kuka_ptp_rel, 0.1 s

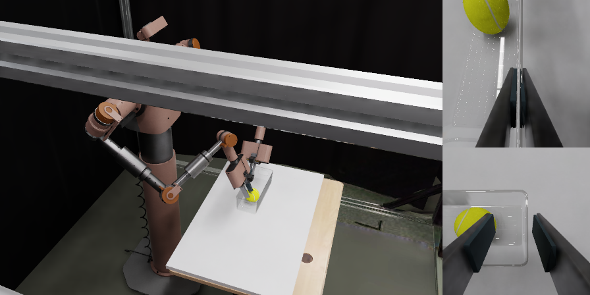R joints 141 -92 -138 -83 18 103 51, 492 -88 108, 43 -2 -90, -5 -100 0, 38. L joints -115 -71 144 -95 -57 63 46, 450 99 56, 0 -65 -76, -100 4 -4, 2. Camera 865 -1476 1328, -28 78 -56, 94 34 0

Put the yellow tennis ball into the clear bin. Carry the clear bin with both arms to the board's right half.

R: PTP_REL {A1 -0.63, A2 0.39, A3 -0.20, A4 0.19, A5 -0.14, A6 -1.07, A7 -0.02}
R: GRIP(36.2)
L: GRIP(0.0)
